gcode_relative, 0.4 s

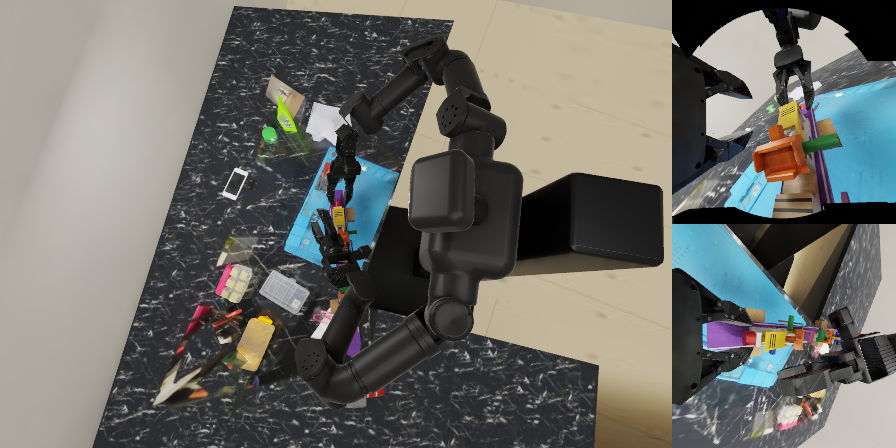R 305 -90 92, -6 72 -69, 93 30 22, 43. L 358 -11 145, 54 -73 -42, 19 59 -79, 65. Camera 245 211 1259, 4 -19 -98, -98 -21 0

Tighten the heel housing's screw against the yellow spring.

T1 G91 G1 X-0.7 Y-0.2 Z-0.4 A0.0 B0.0 C0.0 S39.1
T2 G91 G1 X0.0 Y0.0 Z0.0 A0.0 B0.0 C0.0 S64.9
